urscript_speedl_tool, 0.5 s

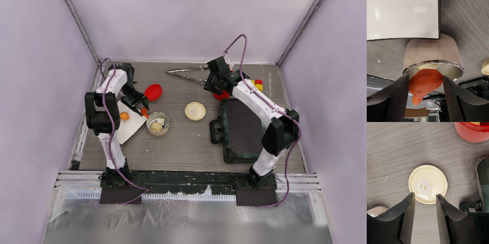R 140 775 592, -5 75 66, 93 27 -23, 26. L -192 878 526, 19 98 -10, 66 -5 75, 42. Camera 981, 1 88 47, 100 -1 0

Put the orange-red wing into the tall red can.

speedl(in_tool([-0.211, -0.124, -0.106, 0.47, 0.05, 0.49]), a=5) # right
rq_move(109) # right
speedl(in_tool([-0.139, 0.039, -0.004, -0.08, -0.35, -0.46]), a=5) # left
rq_move(186) # left
